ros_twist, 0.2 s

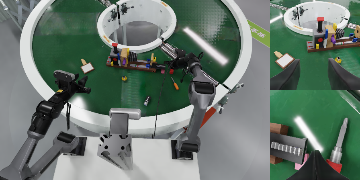R 510 -251 46, 40 36 -84, 8 -93 -36, 0. L 254 224 281, 89 -25 -38, -27 -96 1, 40. Camera -145 -39 921, 47 1 -88, 4 -100 1

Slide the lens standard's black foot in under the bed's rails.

right_twist: {linear: {x: 0.007, y: 0.047, z: 0.001}, angular: {x: 0.00, y: 0.00, z: 0.00}}
right_gripper: {position: 0.000}
left_twist: {linear: {x: 0.000, y: 0.000, z: 0.000}, angular: {x: 0.00, y: 0.00, z: 0.00}}
left_gripper: {position: 0.041}
